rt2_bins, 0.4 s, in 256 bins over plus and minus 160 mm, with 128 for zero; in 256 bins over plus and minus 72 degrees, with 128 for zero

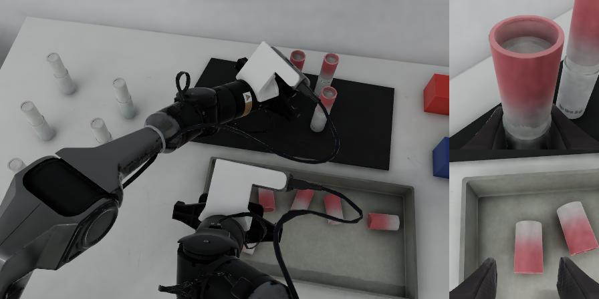R 324 15 67, 63 -4 -78, -6 -100 0, 38. L 588 -49 41, 68 -62 -40, -67 -74 0, 23. Camera 91 -12 681, 47 8 -88, 17 -99 0

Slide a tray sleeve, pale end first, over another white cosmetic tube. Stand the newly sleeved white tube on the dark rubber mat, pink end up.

0 128 128 128 128 128 128 145 128 128 128 128 128 128 214
